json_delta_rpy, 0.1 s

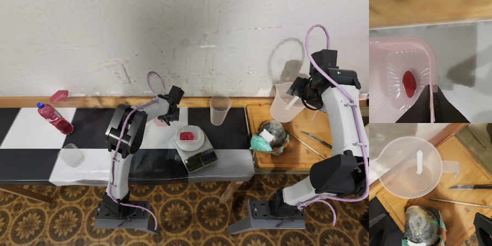R 356 -412 293, 42 -37 -83, -65 -76 1, 89. L 447 145 33, 39 12 -91, -2 -99 -14, 2. Camera -120 44 883, 53 2 -85, 0 -100 -2

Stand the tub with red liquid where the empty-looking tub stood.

{"left": {"position": {"x": -0.5, "y": 1.7, "z": -1.0}, "rotation": {"roll": 0.1, "pitch": 0.2, "yaw": 0.4}, "grip": 0.00}}
